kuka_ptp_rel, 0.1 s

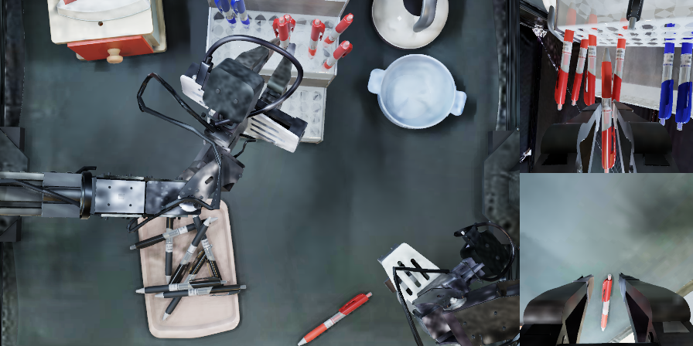R joints 30 -7 37 -1 58 171, -145 -221 93, 0 1 -100, -76 -65 -1, 26. L joints -1 12 14 88 58 -119, 165 -29 241, 83 -49 -26, 48 87 -12, 9. Camera 1 1 852, 2 -1 -100, 1 -100 1

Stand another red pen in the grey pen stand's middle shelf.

R: PTP_REL {A1 0.26, A2 2.21, A3 -2.04, A4 0.06, A5 -0.73, A6 0.21}
R: GRIP(26.9)
L: PTP_REL {A1 0.31, A2 1.25, A3 -0.60, A4 0.01, A5 0.29, A6 1.46}
L: GRIP(0.0)
